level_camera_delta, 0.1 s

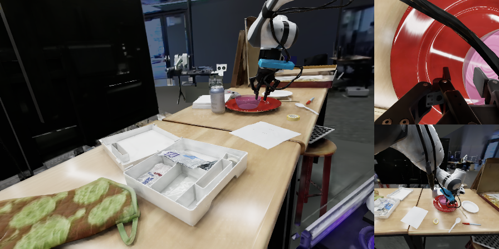R 329 239 920, -18 98 -1, -98 -17 9, 36. Camera 286, -4 35 94, 99 10 0

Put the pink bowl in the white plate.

R497502499503498500464
